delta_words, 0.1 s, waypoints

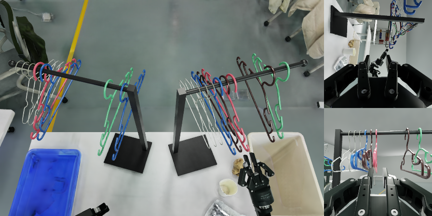R 300 816 243, -29 -45 85, 95 0 32, 22. L -214 886 83, 83 5 56, 0 -100 9, 39. Camera 1223, -1 88 48, 100 1 0

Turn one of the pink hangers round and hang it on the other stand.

R left 3 up 1 near 2 tipaway 0 open 1 L away 1 tipaway 0 open 1
